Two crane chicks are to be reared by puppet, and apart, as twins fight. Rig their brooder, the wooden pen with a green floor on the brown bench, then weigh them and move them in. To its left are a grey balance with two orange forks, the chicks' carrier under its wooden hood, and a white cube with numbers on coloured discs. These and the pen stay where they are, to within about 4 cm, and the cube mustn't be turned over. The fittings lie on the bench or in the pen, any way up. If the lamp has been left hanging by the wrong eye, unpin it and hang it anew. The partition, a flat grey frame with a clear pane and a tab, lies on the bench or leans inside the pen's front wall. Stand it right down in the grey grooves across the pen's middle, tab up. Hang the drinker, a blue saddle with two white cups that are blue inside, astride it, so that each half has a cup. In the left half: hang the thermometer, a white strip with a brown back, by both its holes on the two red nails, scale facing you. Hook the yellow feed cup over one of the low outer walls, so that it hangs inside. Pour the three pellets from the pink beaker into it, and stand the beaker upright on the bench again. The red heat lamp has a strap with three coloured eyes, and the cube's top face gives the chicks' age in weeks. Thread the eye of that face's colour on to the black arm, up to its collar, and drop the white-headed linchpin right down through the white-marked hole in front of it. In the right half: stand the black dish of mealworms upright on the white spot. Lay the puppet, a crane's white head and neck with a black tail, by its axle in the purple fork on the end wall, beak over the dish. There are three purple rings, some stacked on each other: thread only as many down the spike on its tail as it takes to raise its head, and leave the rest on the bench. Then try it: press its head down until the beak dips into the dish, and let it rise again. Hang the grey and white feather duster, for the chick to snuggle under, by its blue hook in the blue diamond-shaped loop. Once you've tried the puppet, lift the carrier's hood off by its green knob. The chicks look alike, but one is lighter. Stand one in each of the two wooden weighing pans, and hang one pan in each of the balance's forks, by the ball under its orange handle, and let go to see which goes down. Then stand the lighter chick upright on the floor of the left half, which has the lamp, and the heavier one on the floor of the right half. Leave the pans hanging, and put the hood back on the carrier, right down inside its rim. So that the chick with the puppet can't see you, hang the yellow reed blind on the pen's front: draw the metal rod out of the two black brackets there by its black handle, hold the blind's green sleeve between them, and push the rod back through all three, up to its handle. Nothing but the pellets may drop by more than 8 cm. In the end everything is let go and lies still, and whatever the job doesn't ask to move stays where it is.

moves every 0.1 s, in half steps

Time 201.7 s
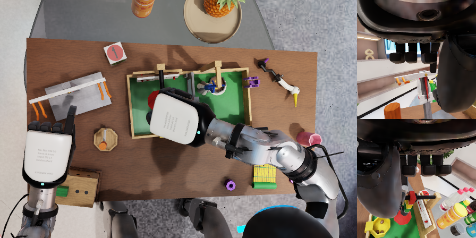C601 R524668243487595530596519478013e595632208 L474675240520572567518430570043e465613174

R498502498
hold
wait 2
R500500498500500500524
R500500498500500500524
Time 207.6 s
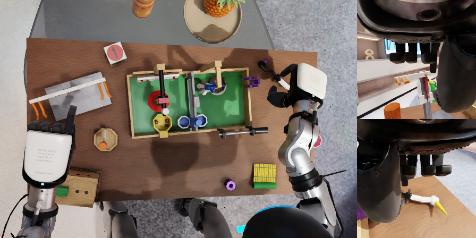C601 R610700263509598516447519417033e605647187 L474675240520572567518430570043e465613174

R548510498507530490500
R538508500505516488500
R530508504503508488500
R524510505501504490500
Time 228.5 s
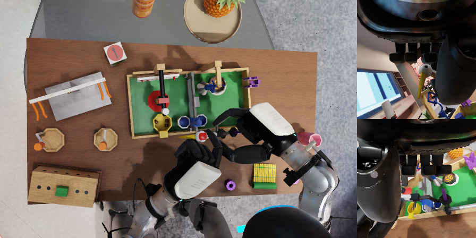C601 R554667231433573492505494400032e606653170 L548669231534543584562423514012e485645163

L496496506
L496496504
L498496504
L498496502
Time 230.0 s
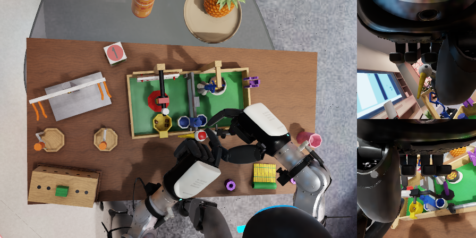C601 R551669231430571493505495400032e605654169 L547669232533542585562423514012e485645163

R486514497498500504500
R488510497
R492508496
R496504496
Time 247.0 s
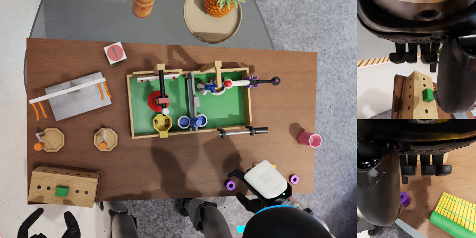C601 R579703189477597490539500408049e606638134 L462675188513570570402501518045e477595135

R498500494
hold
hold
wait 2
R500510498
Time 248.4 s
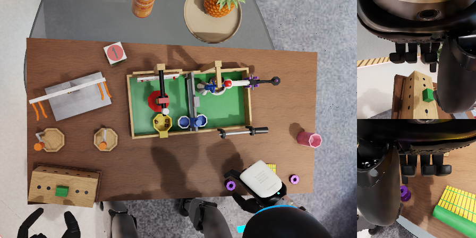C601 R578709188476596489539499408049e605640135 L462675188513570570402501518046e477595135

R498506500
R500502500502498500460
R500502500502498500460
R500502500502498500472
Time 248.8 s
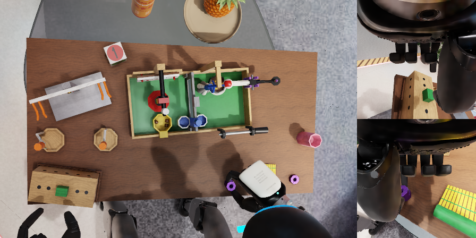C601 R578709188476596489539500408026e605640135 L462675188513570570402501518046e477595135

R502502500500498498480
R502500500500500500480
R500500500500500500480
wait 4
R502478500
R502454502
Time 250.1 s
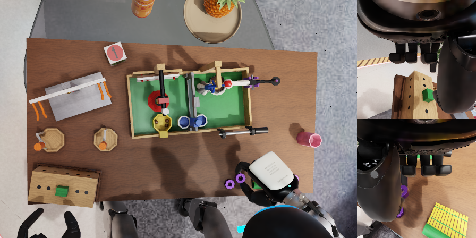C601 R581698197480598491534498406026e608639137 L462675188513570570402501518046e477595135

R522452573504518494490
R514468547502512496490
R517456563504516494490
R524442583506520492490
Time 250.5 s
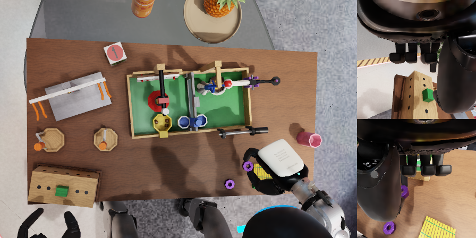C601 R584691208484598493526497404026e611642144 L462675188513570570402501518046e477595135

R527428605507524490490
R529428603507526490490
R524440589506524492490
R524454575504522492490
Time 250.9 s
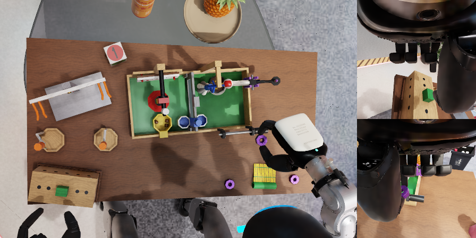C601 R588679226488599499514501401026e615644159 L462675188513570570402501518046e477595135

R526462571504522492490
R524476549504518492490
R527480553504518492490
R529478567505520490490
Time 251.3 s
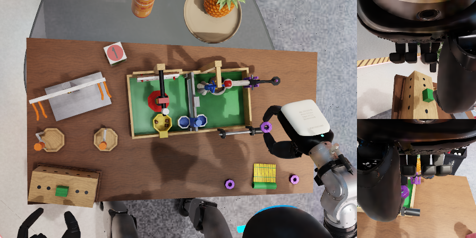C601 R589675235491600501507501400026e616643169 L462675188513570570402501518046e477595135

R534472584507522490490
R531482557506518492490
R533494558505518490490
R536496572507520490490
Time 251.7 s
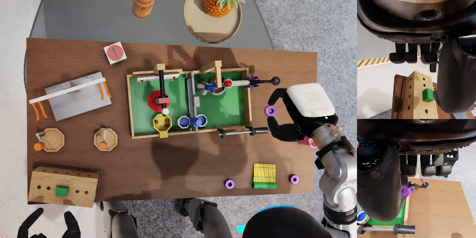C601 R591674245494600502499502400026e616641178 L462675188513570570402501518046e477595135

R538494580509522488490
R537504568507520490490
R535508558506518492490
R531504553508514492490
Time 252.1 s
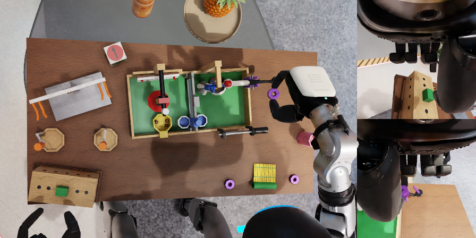C601 R595678255498600502490502401026e613641186 L462675188513570570402501518046e477595135

R528496545508512492490
R524492539510510494490
R522488537510508494490
R520486535510508496490
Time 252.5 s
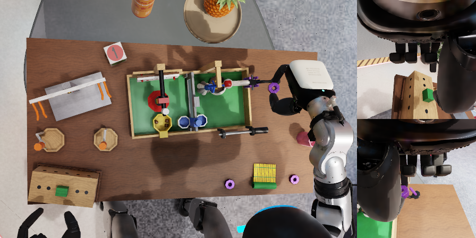C601 R596681258500600502486502401026e611642188 L462675188513570570402501518046e477595135

R520484533510506496490
R518484533510506496490
R518484535510506496490
R518482533510506496490
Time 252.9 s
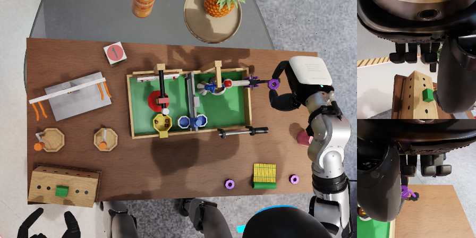C601 R597683260501600501485502401026e610642190 L462675188513570570402501518046e477595135

R515478527510506496490
R513474523510504496490
R511472521512504495490
R513472521512504497490
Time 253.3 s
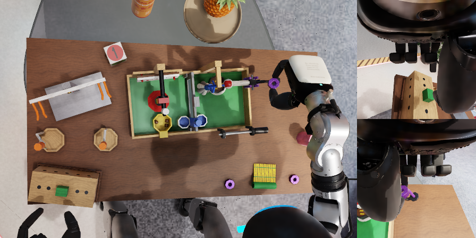C601 R598683261502600502484502401026e609642190 L462675188513570570402501518046e477595135

R513472521512504497490
R509476518508504498490
R509482514506502498490
R504492506
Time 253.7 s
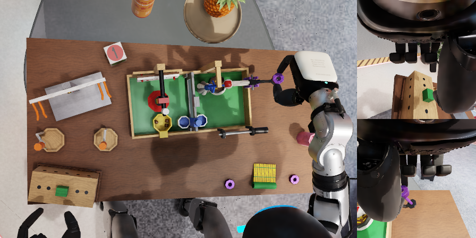C601 R599680264503600506483506402026e609641191 L462675188513570570402501518046e477595135

hold
hold
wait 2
R502502496
R504504496
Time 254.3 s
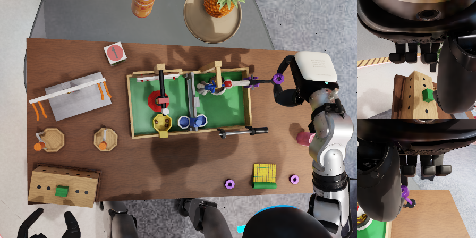C601 R599680263503600506483506402026e609641191 L462675188513570570402501518046e477595135

R504508498
R504510500
R504514502
R506518500
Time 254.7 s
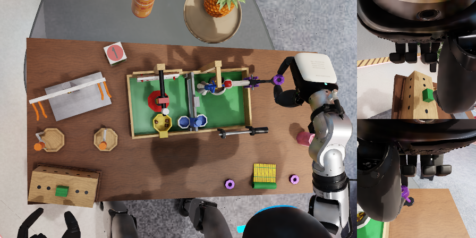C601 R600682263504600506483506402026e609642190 L462675188513570570402501518046e477595135

R506518502500500504490
R504518502500500508490
R504516502500500508490
R504516500499498510490
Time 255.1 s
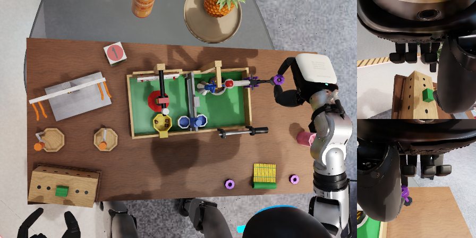C601 R602685263501600506482506402026e610642189 L462675188513570570402501518046e477595135

R504514500499498512490
R504516500499500512490
R504510500498500508490
R502506500
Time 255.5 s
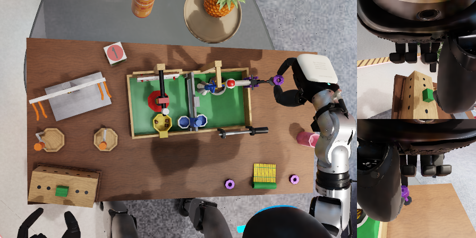C601 R603687263495600505482504402026e610642189 L462675188513570570402501518046e477595135

hold
hold
R498498502
R498498502
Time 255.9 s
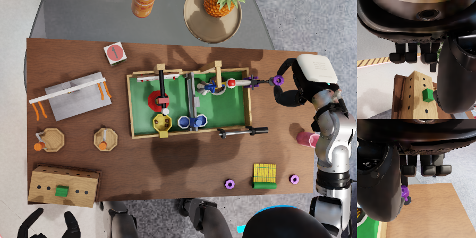C601 R603688263495600505482504402026e610642189 L462675188513570570402501518046e477595135

hold
hold
hold
hold
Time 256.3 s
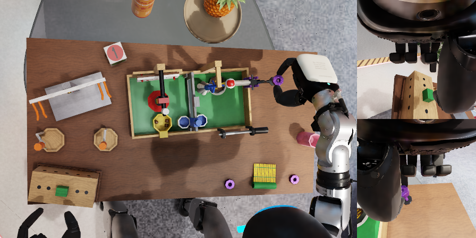C601 R603688263495600505482504402026e610642189 L462675188513570570402501518046e477595135

hold
R502506500500500506490
R504512502501500512490
R504518502499500516490
R504522500499500516490
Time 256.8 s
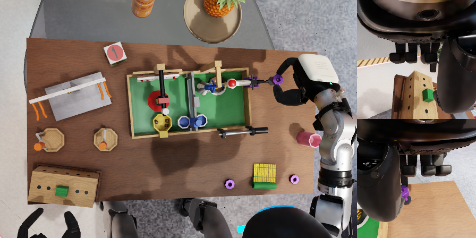C601 R604690264488599505482503402026e610642189 L462675188513570570402501518046e477595135

R502522498499500516490
R500520500499500516490
R500520498499500514490
R498520498499500512490
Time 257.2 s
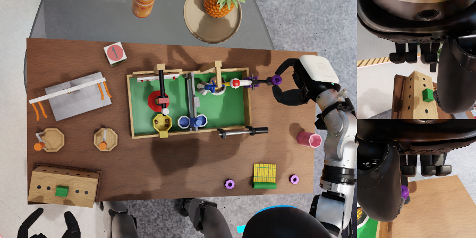C601 R604693264480598505481501402026e610641190 L462675188513570570402501518046e477595135

R496518498499500510490
R496518498498500508490
R496520498498500508490
R496520498498500508490
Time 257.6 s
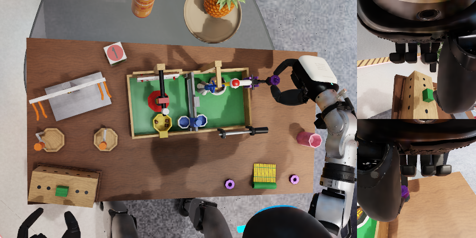C601 R604695264476597505481500402026e610641191 L462675188513570570402501518046e477595135

R496516498498500506490
R498512496
R498508496
R496506496
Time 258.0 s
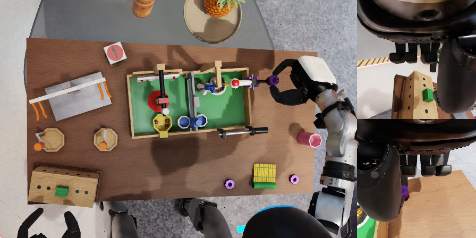C601 R604696264474597505481500402026e609641191 L462675188513570570402501518046e477595135

R496506496
R496504498
R496504496
R496504496
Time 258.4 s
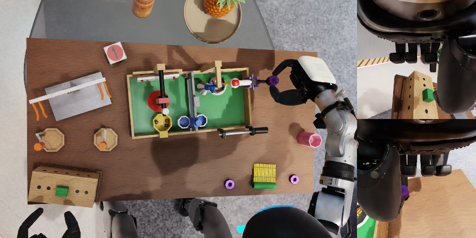C601 R604697264474597504481499402026e609641191 L462675188513570570402501518046e477595135

R496502498
hold
hold
hold
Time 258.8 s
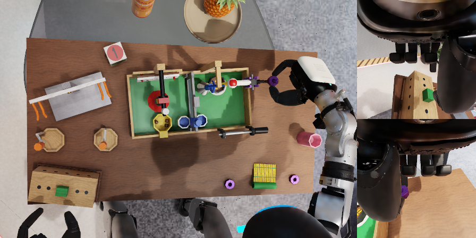C601 R604697264474597504481499402026e609641191 L462675188513570570402501518046e477595135

hold
hold
R498500500500500500526
R498500500500500500526
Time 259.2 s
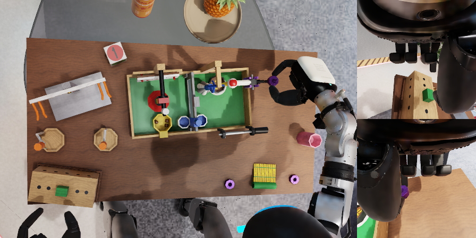C601 R604697264474597504481499402031e609641191 L462675188513570570402501518046e477595135

R498500500500500500516
R500500500500500500506
R500500500500500500505
R500500498498500500505
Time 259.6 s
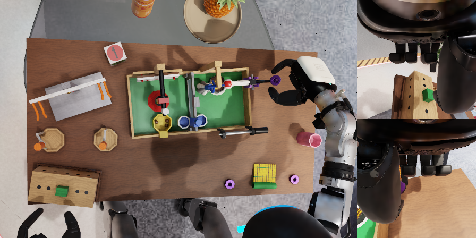C601 R604697264474597504481499402037e609641191 L462675188513570570402501518046e477595135

R500500500498500500505
R500500500500500500505
hold
R508482500
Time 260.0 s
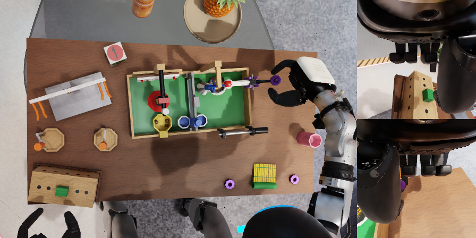C601 R604697263474597503481498402038e609641191 L462675188513570570402501518046e477595135

R512460501
R514444499
R518442499
R512460499
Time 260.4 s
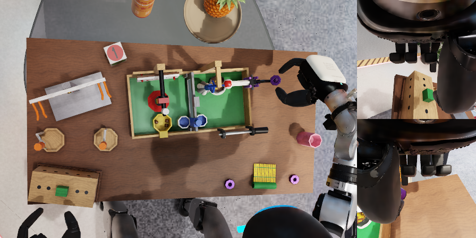C601 R606689263475597503482499402038e611639190 L462675188513570570402501518046e477595135

R508480502
R504490502
R506492502
R506494502
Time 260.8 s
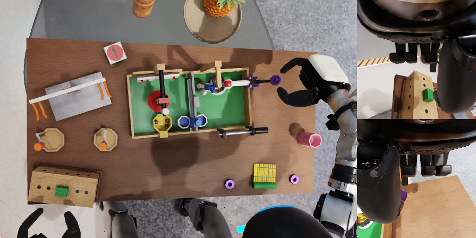C601 R606688263474597503482499402038e612639190 L462675188513570570402501518046e477595135

R506494502
R504496502
R502498502
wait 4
R501484488498498502500
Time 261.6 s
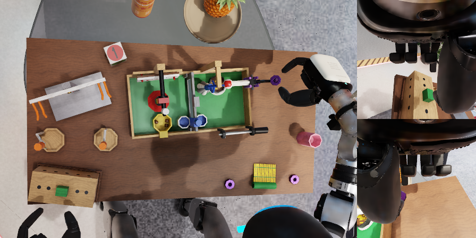C601 R607687263474596504481499402038e612638190 L462675188513570570402501518047e477595135

R501470476496496504500
R496454468496494508500
R492450464496492508500
R491442450495490510500
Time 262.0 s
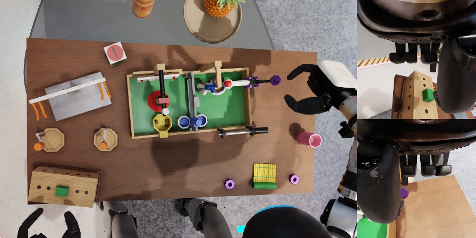C601 R607680257471596499484494401038e615637186 L462675188513570570402501518047e477595135

R491438436495486510500
R486446429497484510500
R482456427499480510500
R483460431502480508500
